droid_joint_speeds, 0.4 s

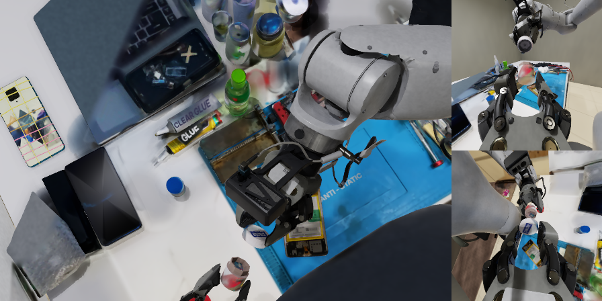R joints -10 -37 13 -116 17 -41 60, 235 -17 229, -44 71 -55, 90 31 -32, 36. L joints 124 -66 -73 -113 102 -25 52, 195 47 162, 49 -80 35, -84 -54 -6, 35. Camera 214 47 953, 19 -11 -98, -49 -87 0

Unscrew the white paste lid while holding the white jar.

[0.03, 0.31, -0.02, 0.18, 0.43, -0.11, 0.15, 1.00, -0.30, -0.08, 0.11, 0.03, -0.14, -0.37, -0.65, 1.00]
